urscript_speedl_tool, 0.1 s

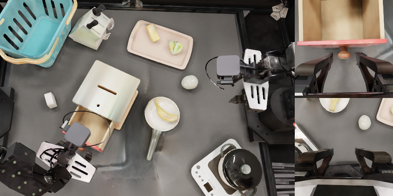R 289 598 216, -16 99 2, 4 -1 100, 45. L -124 729 68, 18 90 39, 90 1 -44, 42. Camera 781, 9 95 30, 100 -10 0

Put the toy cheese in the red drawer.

speedl(in_tool([0.088, 0.106, 0.059, -0.07, -0.08, 0.48]), a=5) # right
rq_move(30) # right
speedl(in_tool([0.005, 0.006, -0.013, 0.00, 0.00, 0.00]), a=5) # left
rq_move(48) # left
